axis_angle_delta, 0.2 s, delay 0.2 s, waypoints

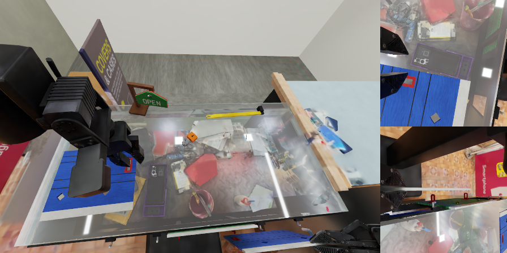R 48 -337 209, 1 74 -67, 100 -1 0, 5. L 295 162 228, -8 -10 -99, -20 98 -9, 29. Camera 164 26 656, 50 -10 -86, -8 -99 7

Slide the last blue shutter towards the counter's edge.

right position: -0.1 0.0 0.0; rotation: 0.58 0.68 0.44 0.4; gripper: 0.0
left position: 1.6 0.7 -0.2; rotation: 0.45 -0.43 -0.78 7.0; gripper: 3.0
